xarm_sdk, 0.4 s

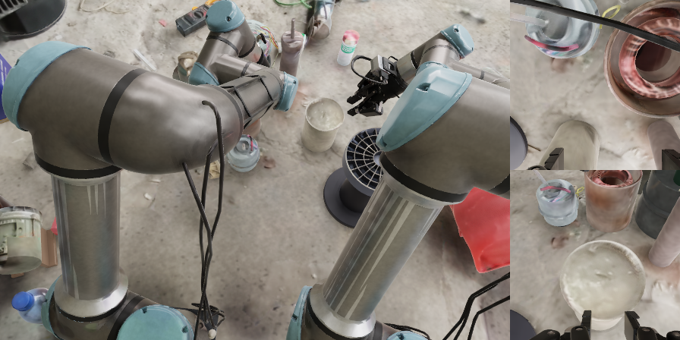R 647 -168 174, -1 54 -84, 100 4 1, 34. L 650 61 188, 11 -37 -92, 88 47 -9, 88. Camera -12 57 1034, 45 3 -89, 10 -100 2
right.set_servo_cartesian([647.2, -167.7, 173.8, 179.0, -32.5, 92.6])
right.set_gripper_position(332)
left.set_servo_cartesian([649.9, 61.4, 187.9, -174.5, 22.0, 120.5])
left.set_gripper_position(850)

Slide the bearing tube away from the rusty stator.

right.set_servo_cartesian([647.3, -167.7, 173.5, 179.1, -32.5, 92.5])
right.set_gripper_position(328)
left.set_servo_cartesian([639.0, 197.5, 215.2, -176.3, 11.7, 157.5])
